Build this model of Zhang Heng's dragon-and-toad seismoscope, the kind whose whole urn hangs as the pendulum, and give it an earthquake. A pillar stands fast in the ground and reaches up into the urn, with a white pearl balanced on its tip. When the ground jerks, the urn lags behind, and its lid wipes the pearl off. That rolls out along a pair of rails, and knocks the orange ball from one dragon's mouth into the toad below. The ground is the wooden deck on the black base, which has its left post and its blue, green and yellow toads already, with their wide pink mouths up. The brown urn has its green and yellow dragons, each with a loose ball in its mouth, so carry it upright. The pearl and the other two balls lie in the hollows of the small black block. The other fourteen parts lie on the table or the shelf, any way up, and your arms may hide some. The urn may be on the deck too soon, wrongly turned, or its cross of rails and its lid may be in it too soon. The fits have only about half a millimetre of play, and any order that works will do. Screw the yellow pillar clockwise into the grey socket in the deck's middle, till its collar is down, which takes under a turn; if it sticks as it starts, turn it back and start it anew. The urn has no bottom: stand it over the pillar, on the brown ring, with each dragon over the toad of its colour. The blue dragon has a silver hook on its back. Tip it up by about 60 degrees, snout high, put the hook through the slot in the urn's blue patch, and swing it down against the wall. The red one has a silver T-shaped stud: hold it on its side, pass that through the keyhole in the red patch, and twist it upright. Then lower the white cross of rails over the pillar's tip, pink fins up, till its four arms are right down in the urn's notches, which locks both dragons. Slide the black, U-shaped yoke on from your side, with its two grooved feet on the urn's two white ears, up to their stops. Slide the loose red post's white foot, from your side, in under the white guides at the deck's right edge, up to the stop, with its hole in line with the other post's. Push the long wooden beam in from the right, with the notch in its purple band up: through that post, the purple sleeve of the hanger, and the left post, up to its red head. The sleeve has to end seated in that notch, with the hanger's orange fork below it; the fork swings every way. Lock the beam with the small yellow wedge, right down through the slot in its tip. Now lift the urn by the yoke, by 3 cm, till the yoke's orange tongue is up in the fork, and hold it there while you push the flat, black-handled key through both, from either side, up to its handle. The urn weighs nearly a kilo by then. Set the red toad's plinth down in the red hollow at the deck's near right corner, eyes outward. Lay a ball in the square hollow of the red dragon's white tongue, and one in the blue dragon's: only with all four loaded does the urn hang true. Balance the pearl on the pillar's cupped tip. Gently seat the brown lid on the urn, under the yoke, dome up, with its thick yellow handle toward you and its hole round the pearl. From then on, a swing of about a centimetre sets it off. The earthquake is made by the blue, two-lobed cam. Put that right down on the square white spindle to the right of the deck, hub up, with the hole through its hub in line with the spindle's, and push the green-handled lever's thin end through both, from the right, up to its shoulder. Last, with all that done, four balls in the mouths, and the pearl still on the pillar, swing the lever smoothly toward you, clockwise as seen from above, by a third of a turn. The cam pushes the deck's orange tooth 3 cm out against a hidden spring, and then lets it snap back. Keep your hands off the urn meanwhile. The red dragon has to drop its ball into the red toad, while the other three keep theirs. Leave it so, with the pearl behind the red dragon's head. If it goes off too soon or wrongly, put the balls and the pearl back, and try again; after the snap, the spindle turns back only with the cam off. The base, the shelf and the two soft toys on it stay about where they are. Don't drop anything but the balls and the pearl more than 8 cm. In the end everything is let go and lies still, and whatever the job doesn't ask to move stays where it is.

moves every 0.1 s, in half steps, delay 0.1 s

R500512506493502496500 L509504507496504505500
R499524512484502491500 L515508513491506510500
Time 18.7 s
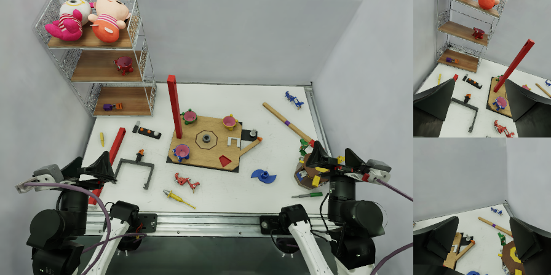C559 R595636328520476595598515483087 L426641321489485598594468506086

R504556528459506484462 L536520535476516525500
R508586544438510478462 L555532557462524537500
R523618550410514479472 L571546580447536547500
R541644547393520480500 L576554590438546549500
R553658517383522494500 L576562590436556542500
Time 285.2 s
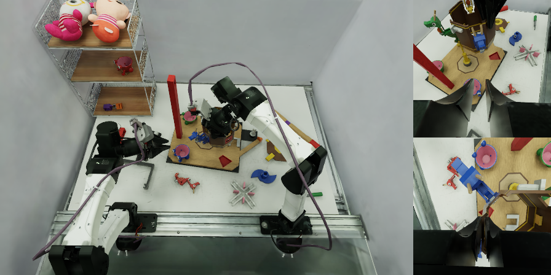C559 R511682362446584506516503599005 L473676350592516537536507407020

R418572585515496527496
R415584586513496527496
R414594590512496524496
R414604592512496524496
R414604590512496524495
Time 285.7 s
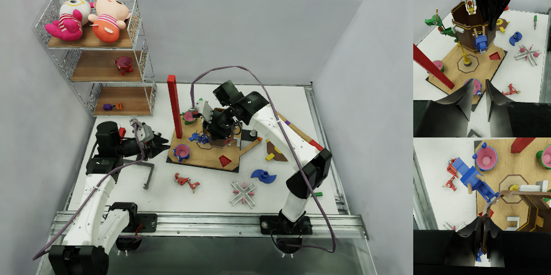C559 R511683361443582508516501599005 L473676350591516537536507407020

R414612592510496524495
R415612595512496522494
R414608598515496521492
R415600601517498521490
R416592605521498522487
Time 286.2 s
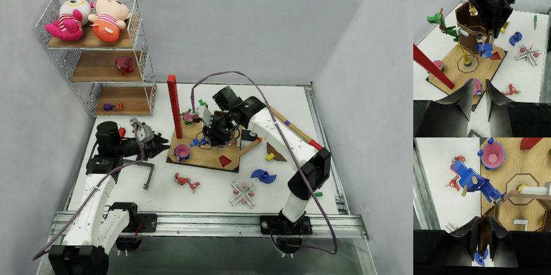C559 R511689359443582503515507599014 L473676350591516537536507407020

R416586607521498522486
R416582607523498523486
R415578609523498523484
R417576610523498523484
R417576610525498524484
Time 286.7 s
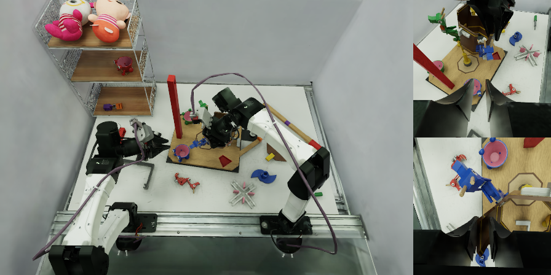C559 R511691358443582502515508599016 L473676350591516537536507407020

R415576609525498524490
R417576610525498524490
R417576610525498522490
R417574610525498522490
R417574610525498522490
R417574610525498522490
R417574610525498522490
R417574610525498522490
R500500500500500500490
hold
R496510505
R488514507495502503485
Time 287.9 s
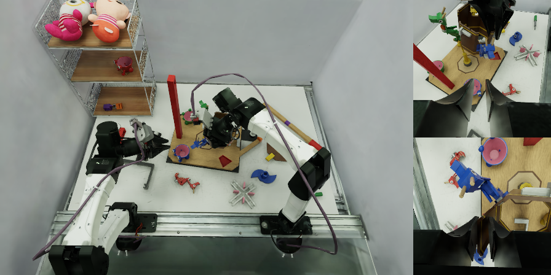C559 R513690359445584504513504599012 L473676350591516537536507407020

R487516503493502502488
R492510498495500503491
R495506496495500503491
R491508493493500502492
R485512494490500506493
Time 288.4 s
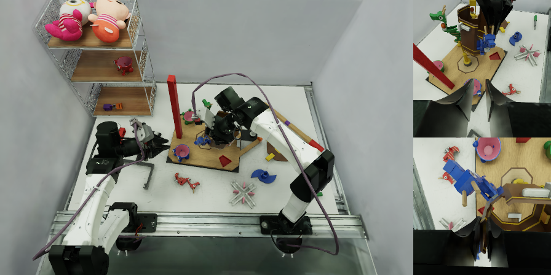C559 R515688360447585508513499599007 L473676350591516537536507407020

R483510493490502506493
R483510493488502507493
R481510493488504507493
R479508494489504509493
R479508494489502509493
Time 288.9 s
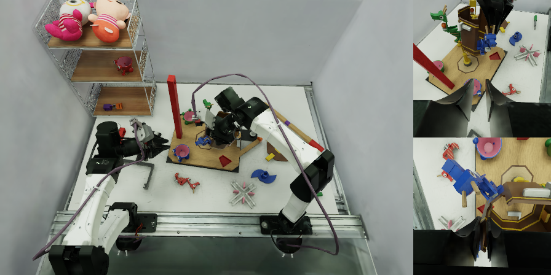C559 R516689359449585507513499599007 L473676350591516537536507407020

R478508496491502510493
R480508496492498508493
R482508497494498507493
R484508498496496507493
R485510500496496505493
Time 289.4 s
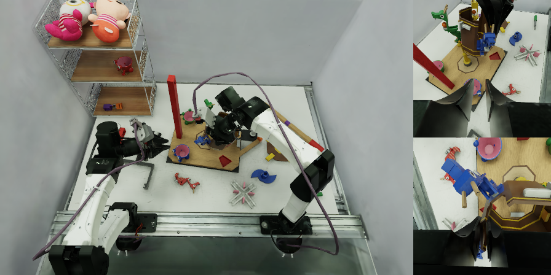C559 R515688359447584507516503599007 L473676350591516537536507407020

R487510501497496503493
R489510501
R489510501
R489510501
R490510499
R490510499
R489510501
R489510501
R490510499
R489510501
R489510501
R489510501
R490510499
R490510499
R489510501
R489510501
R489510501
R490510499
R490510499
R489510501
R489510501
R490510499
R489510501
R490510499
R490510499
R489510501
R489510501
R492510500
R492510500
R492508500
R492506498
R492504498
R492502498
R492500498
R495498496
R495496496
R495494496
R495490495
R495488495
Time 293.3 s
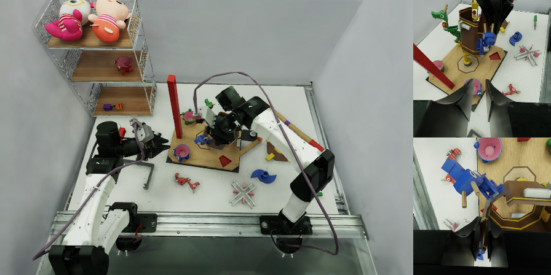C559 R515688359446584506516503599007 L473676350591516537536507407020

R495488495
R496486493
R498484493
R498482493
R498482493
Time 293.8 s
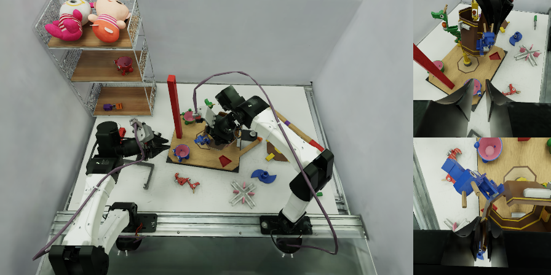C559 R515688359446584506516504599007 L473676350591516537536507407020

R498482493
R498482493
R498482493
R498482493
R498484493
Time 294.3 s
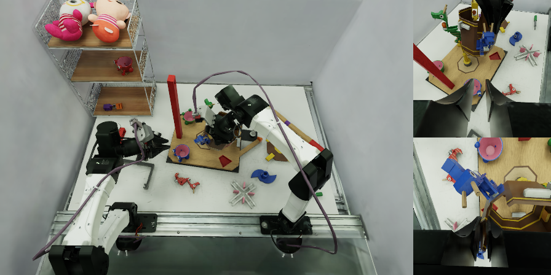C559 R515688359446584504516505599007 L473676350591516537536507407020

R499486496
R499486496
R499486496
R499486498
R499488498
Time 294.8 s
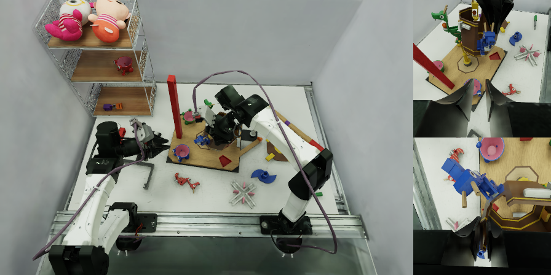C559 R515688358447585503516507599007 L473676350591516537536507407020

R496486501505498504493
R489480511512498508493
R485480517514498510493
R485480517514498510494
R485480517514498510494
R485480517514498508494
R487480515512498508494
R490480514512498508494
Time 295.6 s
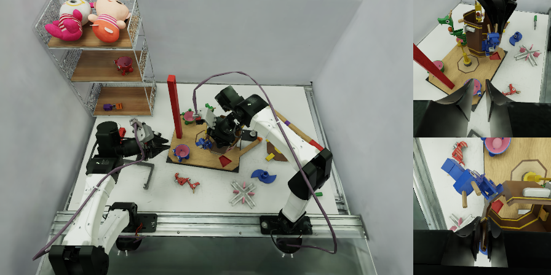C559 R516689357449586500516509598007 L473676350591516537536507407020

R494480513512498508494
R499478510510496507494
R504480507509498507494
R507482504507498506494
R512482501505498504495
